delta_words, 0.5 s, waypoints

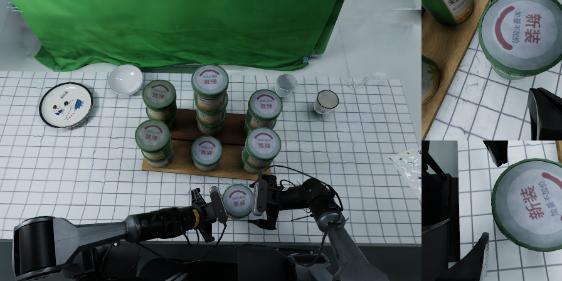R 143 856 147, -55 83 5, 10 1 99, 97. L 30 856 120, 50 84 22, 29 7 -95, 0. Camera 938, 2 93 38, 100 -2 0

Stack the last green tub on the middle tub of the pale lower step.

R left 29 down 14 away 2 ccw 1 tipleft 1 close 12 L right 15 down 16 away 5 ccw 1 tipright 1
